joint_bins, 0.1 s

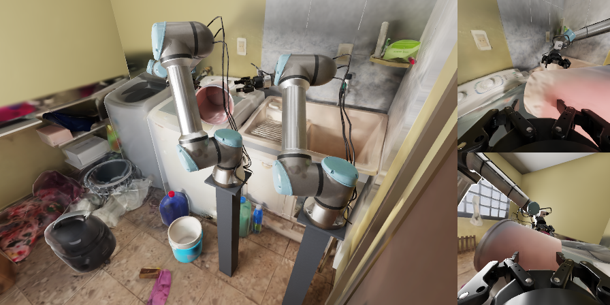R joints 115 -41 54 -57 -13 33, 494 454 1040, -56 81 -16, 79 58 19, 88. L joints 146 -66 91 -104 -153 -71, 419 653 1032, 69 -57 -45, -67 -74 -9, 87. Camera -656 -177 1442, 71 42 -56, 51 -86 0

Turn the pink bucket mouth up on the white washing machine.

128 128 128 128 128 128 255 128 128 128 128 128 128 254
